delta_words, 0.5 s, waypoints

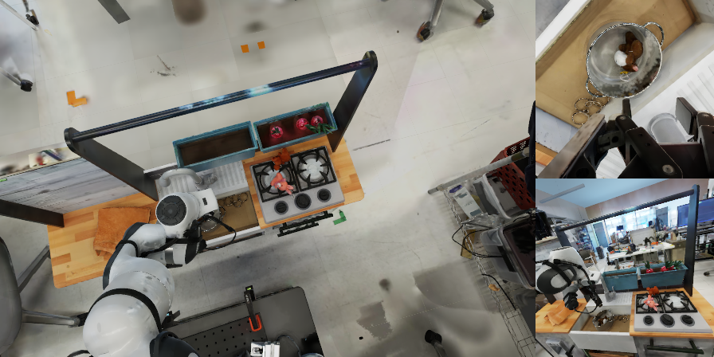R -243 1058 166, -5 98 18, -90 -13 43, 53. Camera 1232, 0 97 24, 100 0 0

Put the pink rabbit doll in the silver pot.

R right 82 up 53 away 14 tipnear 1 ccw 17 tipright 4 open 20
